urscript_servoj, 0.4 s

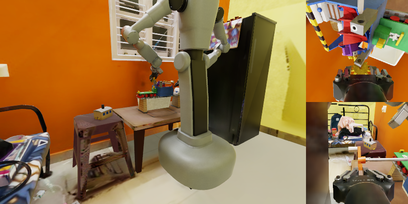R joints -51 41 -61 98 14 13 -9, 127 55 281, 4 90 -43, 100 -4 -1, 12. L joints 43 -42 50 -103 89 16 33, 446 69 301, 68 -36 -63, 4 88 -47, 54. Camera -814 885 450, 81 -53 -25, -54 -84 1
servoj([-0.8851, 0.7228, -1.0639, 1.7114, 0.2489, 0.2287, -0.1543]) # right
rq_move(225) # right
servoj([0.7444, -0.7334, 0.8807, -1.7986, 1.5577, 0.2732, 0.5775]) # left
rq_move(120) # left

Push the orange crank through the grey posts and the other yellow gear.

rq_move(255) # right
servoj([0.7461, -0.7513, 0.8854, -1.7848, 1.5623, 0.2764, 0.5843]) # left
rq_move(223) # left
